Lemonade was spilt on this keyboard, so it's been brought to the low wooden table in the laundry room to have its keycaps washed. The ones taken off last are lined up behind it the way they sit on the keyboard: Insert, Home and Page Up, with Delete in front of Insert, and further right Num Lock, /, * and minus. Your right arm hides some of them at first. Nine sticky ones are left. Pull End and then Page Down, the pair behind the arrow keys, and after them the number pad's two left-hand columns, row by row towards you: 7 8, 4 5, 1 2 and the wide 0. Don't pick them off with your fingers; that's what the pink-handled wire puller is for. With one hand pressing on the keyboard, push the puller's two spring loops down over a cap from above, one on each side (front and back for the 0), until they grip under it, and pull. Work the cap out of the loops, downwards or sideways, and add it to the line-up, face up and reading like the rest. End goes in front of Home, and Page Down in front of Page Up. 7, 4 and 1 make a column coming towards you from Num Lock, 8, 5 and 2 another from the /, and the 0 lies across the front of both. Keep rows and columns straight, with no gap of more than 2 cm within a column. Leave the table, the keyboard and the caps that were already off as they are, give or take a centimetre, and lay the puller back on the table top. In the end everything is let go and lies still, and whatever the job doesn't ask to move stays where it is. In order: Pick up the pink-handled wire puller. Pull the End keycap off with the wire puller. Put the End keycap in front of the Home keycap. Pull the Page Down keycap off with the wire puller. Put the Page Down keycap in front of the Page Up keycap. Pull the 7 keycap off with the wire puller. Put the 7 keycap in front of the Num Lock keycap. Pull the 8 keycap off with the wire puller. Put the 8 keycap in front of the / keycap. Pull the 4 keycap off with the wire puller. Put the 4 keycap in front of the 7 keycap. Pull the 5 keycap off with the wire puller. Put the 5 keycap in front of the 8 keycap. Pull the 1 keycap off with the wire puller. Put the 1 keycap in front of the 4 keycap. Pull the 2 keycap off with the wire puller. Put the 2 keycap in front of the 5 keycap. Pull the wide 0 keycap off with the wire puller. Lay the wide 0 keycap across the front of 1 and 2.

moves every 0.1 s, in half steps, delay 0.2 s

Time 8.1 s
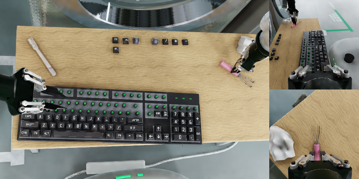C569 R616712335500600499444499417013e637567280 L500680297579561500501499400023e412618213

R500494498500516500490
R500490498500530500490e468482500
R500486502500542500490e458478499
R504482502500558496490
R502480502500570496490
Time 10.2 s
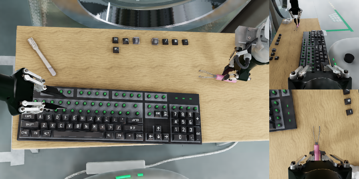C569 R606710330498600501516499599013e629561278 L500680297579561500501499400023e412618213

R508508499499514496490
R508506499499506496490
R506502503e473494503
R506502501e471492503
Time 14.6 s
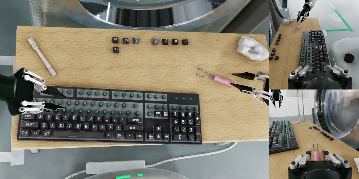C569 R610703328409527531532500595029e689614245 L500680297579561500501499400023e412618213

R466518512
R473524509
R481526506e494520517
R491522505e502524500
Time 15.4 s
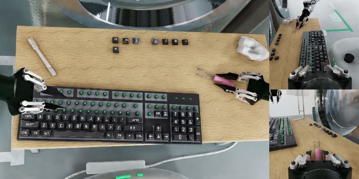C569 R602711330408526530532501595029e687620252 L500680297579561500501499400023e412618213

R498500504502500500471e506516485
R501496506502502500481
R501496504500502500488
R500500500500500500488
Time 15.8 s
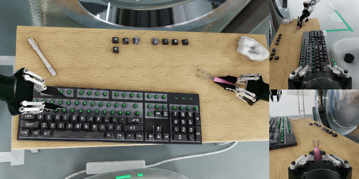C569 R601711330408526530532500595014e688621251 L500680297579561500501499400023e412618213

R500502498500500500487
hold
hold
hold
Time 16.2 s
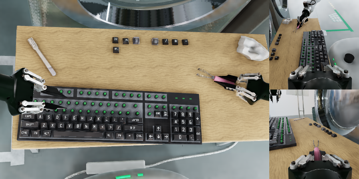C569 R601711331409526531532500595014e688621250 L500680297579561500501499400023e412618213

hold
hold
R500490502503494494490 L506502501
R501482506507490491490 L512504499
R501462512514484484490 L523508495
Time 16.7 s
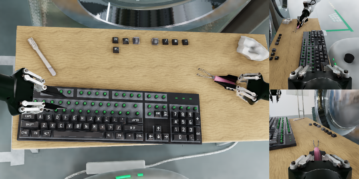C569 R601711330409527530531499595014e688621250 L500680298579561500501499400023e412618213

R499456508517478478490 L529510491
R489438509523472475490 L537514490
R481436504526466467490e507492479 L543516491
R470430496531460463490e504492484 L552518488
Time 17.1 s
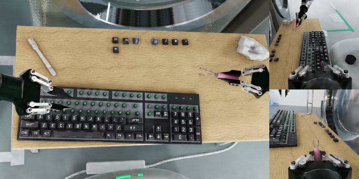C569 R601705331410538521517487598014e689619247 L504681298579561501501499400023e412617214

R460424495533458464490 L558520487
R449430486533458462490 L560522485
R442440477533456460490 L560524483
R435448468531454459490 L560524485
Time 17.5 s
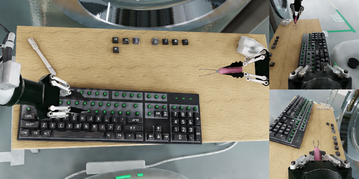C569 R596694329420559507483467593014e689615246 L514684297579561501502499400023e412615219

R434456466531454459490 L560526483
R430462459531454459490 L558526485
R429468455531454459490 L558526485
R427476451531454457490e454446567 L558528487
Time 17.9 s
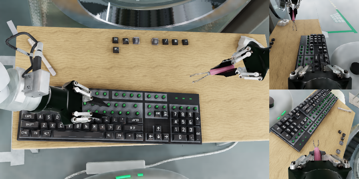C569 R585685324440580501446459574014e685607252 L526689295579561501502499400023e414612227

R428484449530454455490e438440575 L558530485
R422490444529452457490 L554532486
R424496444531452457490 L552532486
R432510445529454459490 L543532491
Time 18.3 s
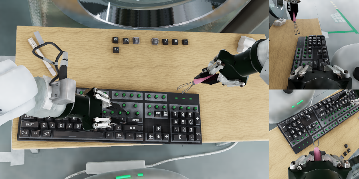C569 R572682315466594505417467545014e675596265 L537695294579562501502499400023e417610237

R440518448527458461490 L535532490
R457526458522466466490 L523530495
R466526468518470472490 L512528497
R480524479513478479490 L506522501
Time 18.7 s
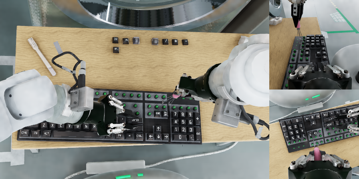C569 R560684306489598519402486514014e655581279 L545702292579561500501499400023e420610246

R488518486510484485490 L504518499
R497510492503492490490 L502510498
R500506496 L498506498
L498506498
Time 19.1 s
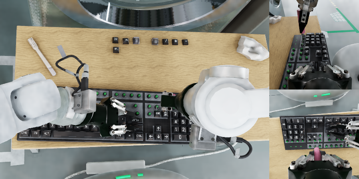C569 R556688302498596526400498500014e641576285 L547705293579561500501499400023e421611249

L498506498
L498506498
L498506498
L498506498
L498506498
L498506498
R503510494 L498506498
R507520489 L498506498
R505522491 L498506498
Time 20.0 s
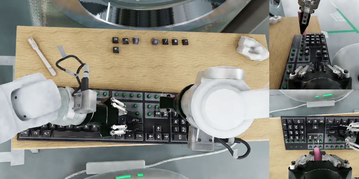C569 R556688302499597526400499499014e639575285 L547705293579561500501499400023e421611249

R500520496 L498506498
R498516502 L498506498
R498516500 L498506498
R498514500 L498506498
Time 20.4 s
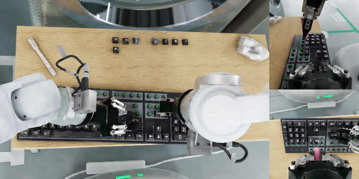C569 R557692301499597526400500499014e638577287 L547705293579561500501499400023e421611249

R498514500 L498506498
R498514500 L498506498
R500514500 L498506498
R500512502 L498506498
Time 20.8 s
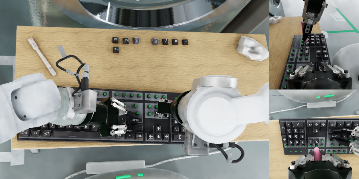C569 R557695301499597526400499499014e637578288 L547705293579561500501499400023e421611249

R498506502 L498506498
R498502502 L498506498
L498506498
L498506498
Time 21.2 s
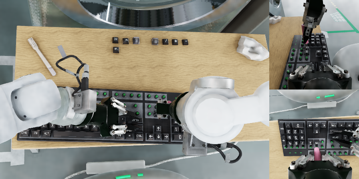C569 R557697301499597526400500499014e636579289 L547705293579561500501499400023e421611249

L498506498
L498506498
L498506498
L498506498
L498506498
R500502500 L498506498
L498506498
R500502500 L498506498
R500500500 L498506498
L498506498
R500498500 L498506498
R500496498 L498506498
L498506498
R498494500 L498506498
R496492501 L498506498
R496490501 L498506498
R498488502 L498506498
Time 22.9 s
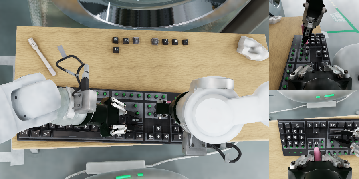C569 R557697301499597526400499499014e636578289 L547705293579561500501499400023e421611249

R498484502 L499486506
R496482503 L502466514
R491476505 L526462535502502500510
R489472505 L547472548504502500510
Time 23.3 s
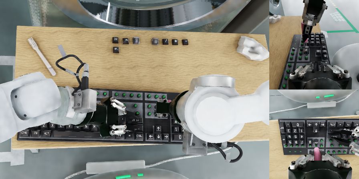C569 R556695301499597526400500499014e636578288 L546704293579562499501498400023e422611250

R488470503 L552488537502502500507
R488472499 L550498518
R492480497 L530500506
R494486497 L512498501
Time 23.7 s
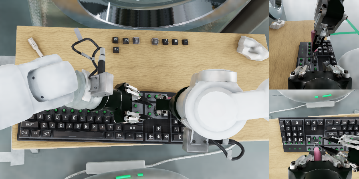C569 R555690302499597526400500499014e637576287 L555700300579562499500499400032e426608258

R499492496
R498496498
L502496500
L502496500
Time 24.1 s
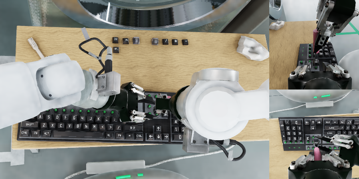C569 R554688301499597526400499499014e637575286 L557700300579562499500498400032e428608260

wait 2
L500500500500500500476
L500500500500500500476
L500500500500500500483
L500502500500500500493
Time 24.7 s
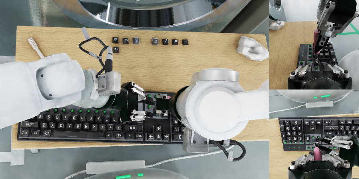C569 R554688301499597526400499499014e637575286 L557700300579562499500499400021e428608261

R500492500 L500506500500500500493
R500486500e499482488 L500510500500500500493
R498480502e502478484 L498516500
R497474506 L492522501
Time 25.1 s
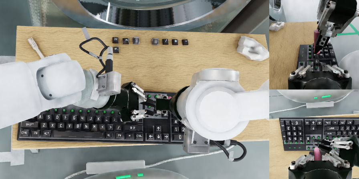C569 R554687301500597526400500499014e637574286 L558699300579561499499499400016e428609261

R501478504 L476520513
R510486503 L469506524500498500490
R520500502 L455502557502496500490
R526508501 L446500582500494502490
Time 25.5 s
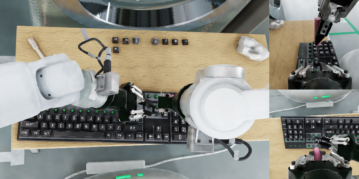C569 R555683301499597526400500499014e638571283 L556701301579561498499498400016e428609261

R526518501e520500488 L446500610502494502490
R524522501e515502492 L453498621502494500490
R522526503 L460506626502494500490
R516528500 L462516626502494500490
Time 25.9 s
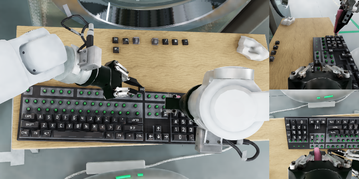C569 R558685301499597526400499499014e641572281 L548701314579562500501498400016e429609261

R510524499 L472530613
R506520499 L475544604500494502490
R502510500 L484546565
R500506500 L490542535
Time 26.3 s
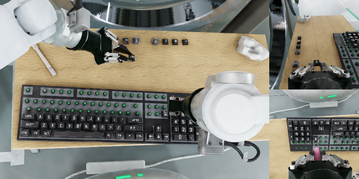C569 R561689301499597526400500499014e642573282 L541705339579561502504499400016e436612271

L495524511500498500514
L498510504500498500507
L498502502502500500505
hold
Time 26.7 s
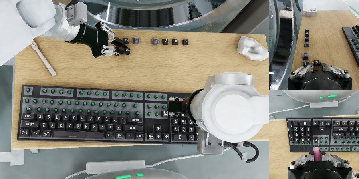C569 R562690301499597526400500499014e642574282 L540711346579562504506498400021e441617276

hold
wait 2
R502500500 L494488501
L488474501
L492456481
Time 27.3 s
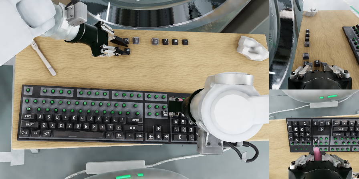C569 R562691301499597526400499499014e642574282 L540711346579562504506499400023e440616275

R500498500 L501448458
L512454421500504500500
L515468395
L519480375498506500500
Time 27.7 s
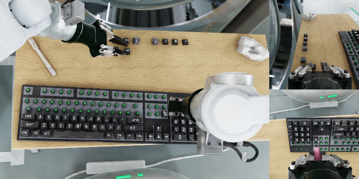C569 R562691301499597526400499499014e642574282 L538703341578562505506500400023e435612270

L524488368498506498500
R500500500 L526498368498506498500
L526506368498506500500
L525516378498506500500
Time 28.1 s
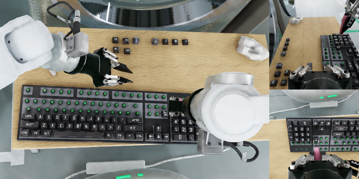C569 R562691301499597526400499499014e642574282 L541700319579562503504500400023e427609258

R500502500 L524522388498506500500
R500508498 L518528422
R500512498 L514530447
R502516498 L505518478
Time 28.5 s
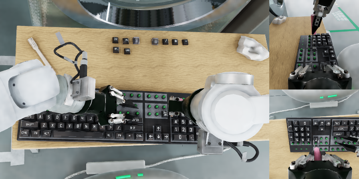C569 R562691301499597526400499499014e642574282 L545703297578562501501500400023e422610250

R502518498 L501508490
R500518498 L497508492
R500518498 L497508492
R500518500 L497508494
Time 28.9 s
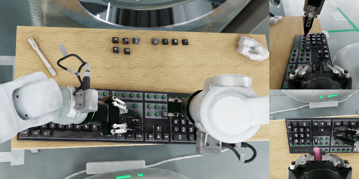C569 R562693301499597526400499499014e642575283 L547705294579561501501500400023e421612250

R500518500 L497508494
R500514500 L497508494
R498510502 L497508494
R498500504 L497508494
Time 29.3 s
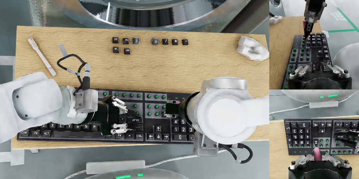C569 R562696301499597526400499499014e641576285 L547705294579561501501500400023e421612250

R498494504 L497508494
R500490504 L497508494
R500488504 L497508494
R498486504 L506486503
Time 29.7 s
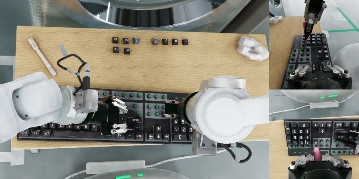C569 R561696301499597526400499499014e640576285 L547705294579561501501500400023e421611250

R495486505 L515466512
R493480505 L546462532500502500509
R491474505 L571470545502502498509
R488472503 L570488535502502500507
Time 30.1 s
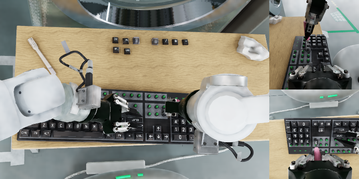C569 R561694301499597526400500499014e641575284 L549702295578562499501498400024e423610252

R488474501e502498498 L560500519
R492482499e502500498 L533502508
R494490497 L512498503
R500496498 L501498506
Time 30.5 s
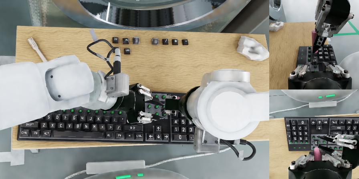C569 R559689302499597526400500499014e641574283 L562700300578562499500498400032e430609263

L501498504
L501498504
L501496504
hold
hold
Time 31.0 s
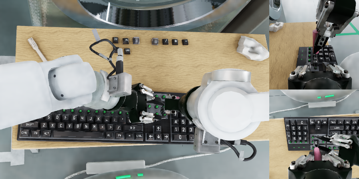C569 R559688301499597526400499499014e641573283 L562700300578562499500498400032e431609264

hold
hold
L500500500500500500477
L500502500500500500477
L500502500500500500483
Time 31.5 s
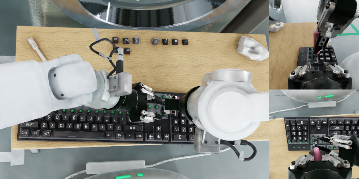C569 R559688301499597526400499499014e641573283 L562699300579562499500498400029e431609264

L500502500500500500493
R500494500 L500506500500500500493
R500488500 L500510500500500500493
R498480502 L496514500
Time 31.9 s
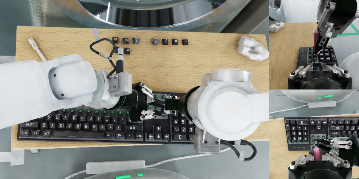C569 R559688301499597526400500499014e641573283 L562699300579562499500498400016e431609264

R496474503 L494520501
R506480503 L482512512
R514486504 L471506525
R522498501e523494481 L455500559502496500490
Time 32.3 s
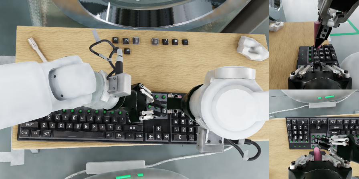C569 R559685301499597526400500499014e642572281 L562701300579562499500499400016e431610265

R528508501e525496481 L447498584502494500490
R530518500 L450500609502492500490
R530522500 L459500622502494500490
R524526499 L469508625502494500490
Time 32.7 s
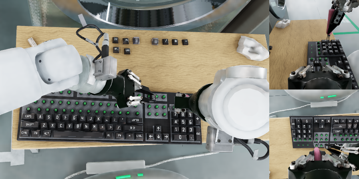C569 R563684302499596526400499499014e646572278 L554701312579562500501498400016e431610265

R520530498 L472514628500494502490
R512526497 L478532614500494502490
R506522497 L483540605502494500490
R502512498 L486548563
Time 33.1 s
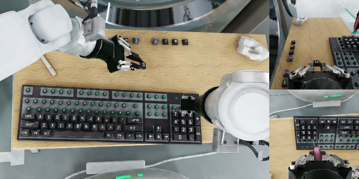C569 R568688302499596526400499499014e650574278 L549703335579562502503498400016e437612272

R502506498 L492542535
L497524512500498500514
L498510504500498500507
L498502502500500500505
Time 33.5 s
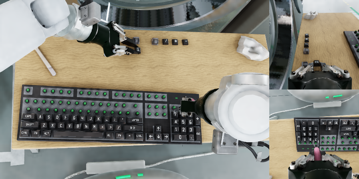C569 R568690301499597526400499499014e650575278 L547711346579562504506499400017e443617278

hold
hold
hold
hold
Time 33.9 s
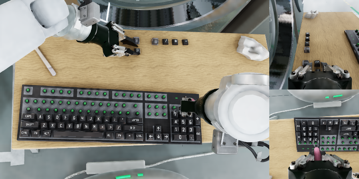C569 R568690301499597526400499499014e650575278 L547711346579562504506499400023e444617279

L496488500
L492474499
L488456480
L491446461
L495454423500504500500
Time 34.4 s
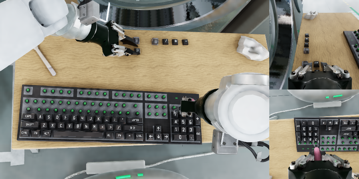C569 R568690301499597526400499499014e650575278 L546709346579562504506498400023e442616277

L499466395
L501480377
L504486370500506500500
L506498366498508500500
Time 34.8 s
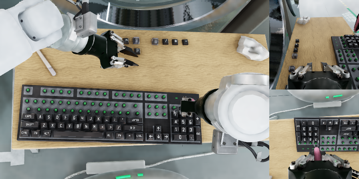C569 R568690301499597526400499499014e650575278 L544700331578562504505499400023e433610267

R500502500 L506504368
L507516378
R500502498 L508524386498504498500
R502506498 L508528420
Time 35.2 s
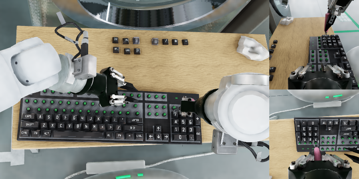C569 R568690301499597526400499499014e650575278 L545700309578562502503499400023e425609255

R502510496 L508528449
R502514496 L505516478
R500516498 L499508490
R500518500 L495508493
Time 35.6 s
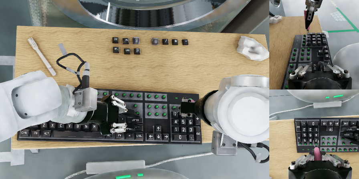C569 R569692301499597526400499499014e650575279 L547705294579561500501500400023e421612250

R500518500 L495508493
R500516500 L497508494
R500514500 L497508494
R500512500 L497508494
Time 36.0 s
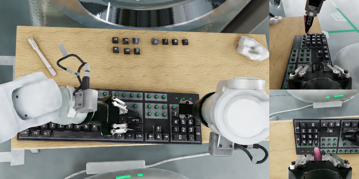C569 R569695301499596526400499499014e649576280 L547705294579561501501500400023e421612249

R498508504 L497508494
R498498504 L497508494
R500492504 L497508494
R500488504 L497508494
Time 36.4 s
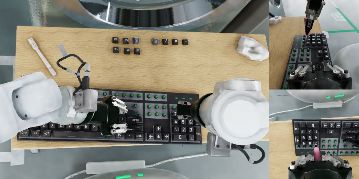C569 R568697301499597526400499499014e648577281 L547705294579561501501500400023e421612249

R500488504 L495508493
R497484506 L506490499
R495482505 L516472504
R493476505 L544466517500504502509
